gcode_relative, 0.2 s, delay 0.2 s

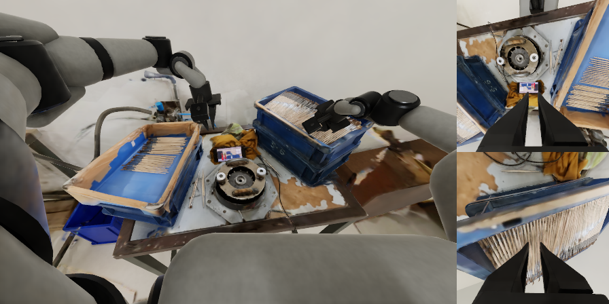R 556 -272 243, 47 3 -88, 78 44 43, 19. L 490 122 292, -13 -16 -98, -6 99 -16, 16. Base. Camera 66 60 607, 70 1 -71, 1 -100 0

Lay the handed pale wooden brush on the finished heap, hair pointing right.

T1 G91 G1 X-2.3 Y-12.5 Z25.4 A4.1 B4.2 C2.4 S20.8
T2 G91 G1 X0.0 Y0.0 Z0.0 A0.0 B0.0 C0.0 S16.4
